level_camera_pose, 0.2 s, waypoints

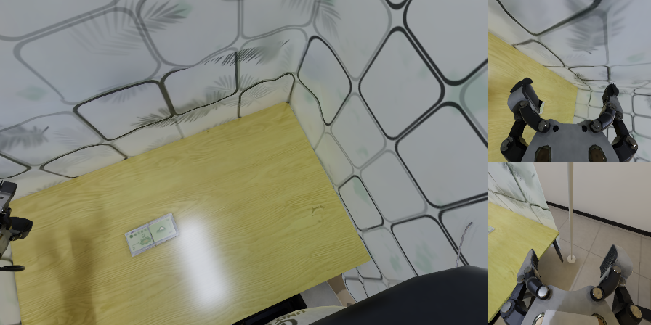R 445 607 440, -74 28 60, 63 1 77, 120. L -461 591 130, 2 38 93, 38 -86 34, 120. Camera 912, 0 94 34, 100 0 0
R611652360426528560563501577120 L385648282502538593538414534120

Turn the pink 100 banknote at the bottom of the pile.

L383652286497546589526414545120
